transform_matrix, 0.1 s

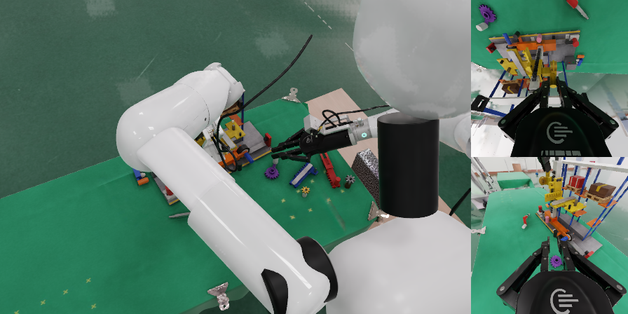R 492 -74 151, 40 80 -44, 90 -43 3, 19. L 579 160 252, 44 3 -90, -7 100 0, 16. Camera -133 351 1196, 52 -24 -82, -42 -91 0
right matrix: 0.160 0.904 0.397 0.492 0.413 -0.426 0.805 -0.074 0.897 0.035 -0.441 0.151; gripper: 0.019
left matrix: -0.894 -0.068 0.444 0.579 -0.059 0.998 0.035 0.160 -0.445 0.005 -0.895 0.252; gripper: 0.016

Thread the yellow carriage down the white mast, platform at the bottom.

right matrix: 0.160 0.904 0.397 0.491 0.413 -0.426 0.805 -0.074 0.896 0.035 -0.442 0.151
left matrix: -0.894 -0.062 0.444 0.578 -0.055 0.998 0.028 0.154 -0.445 0.001 -0.896 0.222; gripper: 0.000
